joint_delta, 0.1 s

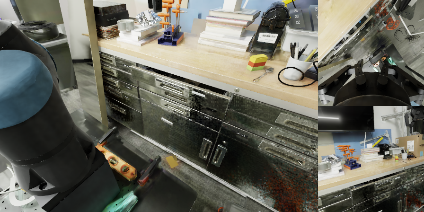R joints -201 -113 120 -98 -91 17, 351 5 283, 2 -2 -100, -61 -79 1, 53. Camera -11 -295 339, 60 48 -64, 62 -79 -1

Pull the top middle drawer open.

R549561556338504476459
